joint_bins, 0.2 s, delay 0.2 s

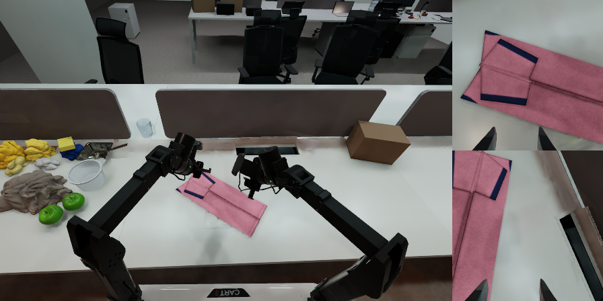R joints 32 87 85 -40 3 -43, 376 -78 253, 62 36 -69, 78 -38 50, 38. L joints -26 97 99 -56 -4 -8, 403 126 235, 51 -20 -84, -28 -96 5, 30. Camera -98 27 856, 70 -3 -71, -2 -100 3

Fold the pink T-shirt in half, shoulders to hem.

109 125 141 108 108 127 109 133 141 128 141 130 133 87
